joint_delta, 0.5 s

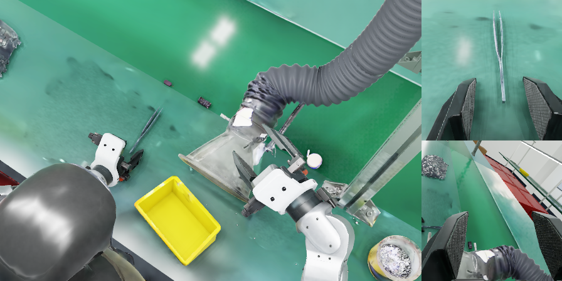R joints -42 -89 20 -7 71 -14 47, 291 -102 344, 37 93 -2, 79 -30 53, 56. L joints -2 48 -34 -19 -51 5 42, 284 178 13, 88 8 -47, 8 -100 -1, 42. Camera 14 -213 964, 36 24 -90, 55 -83 0

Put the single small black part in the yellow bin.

R500500500500500500500499 L368546564482355629521501
